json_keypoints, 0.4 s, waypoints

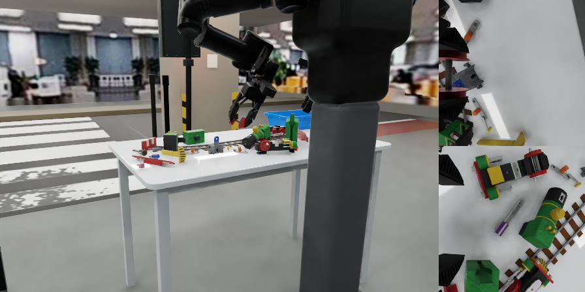R 337 -156 169, 32 30 -90, 79 -61 8, 83. L 332 177 142, 34 30 -89, 20 90 38, 54. Camera -729 828 344, 86 -46 -23, -47 -88 0
{"right": {"points": [298.7, -192.1, 276.5, 296.1, -124.9, 164.5, 377.7, -187.3, 172.6]}, "left": {"points": [290.6, 140.7, 248.9, 339.1, 210.3, 156.3, 324.7, 143.6, 128.1]}}

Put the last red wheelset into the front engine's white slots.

{"right": {"points": [298.8, -192.2, 276.5, 296.1, -124.9, 164.6, 377.6, -187.3, 172.5]}, "left": {"points": [304.3, 104.2, 259.9, 344.7, 142.1, 152.2, 325.0, 118.8, 141.5]}}
